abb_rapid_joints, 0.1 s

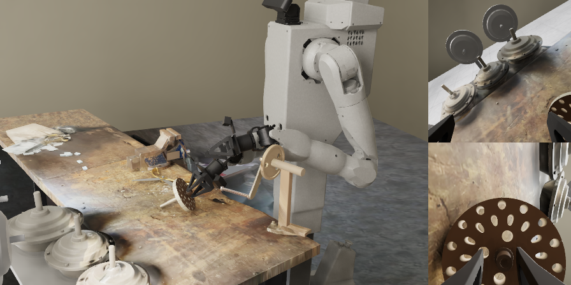R joints -3 -2 44 101 88 -36 44, 529 128 71, 81 18 -56, 57 -1 82, 32. L joints -21 5 2 -136 -28 30 20, 490 219 253, 98 -8 -18, -16 -87 -47, 89. Camera 1035 1682 861, -34 -88 -34, -93 36 0
T_ROB_R: MoveAbsJ [-3.2,-1.8,43.6,100.8,87.8,-35.6,43.9], vmax, fine, tool0;
T_ROB_R: g_MoveTo 31.9;
T_ROB_L: MoveAbsJ [-21.0,5.1,2.1,-136.0,-28.4,30.1,20.0], vmax, fine, tool0;
T_ROB_L: g_MoveTo 89.3;

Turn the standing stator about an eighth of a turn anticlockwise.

T_ROB_R: MoveAbsJ [-3.4,-1.7,43.5,100.6,87.7,-35.6,43.8], vmax, fine, tool0;
T_ROB_R: g_MoveTo 0.0;
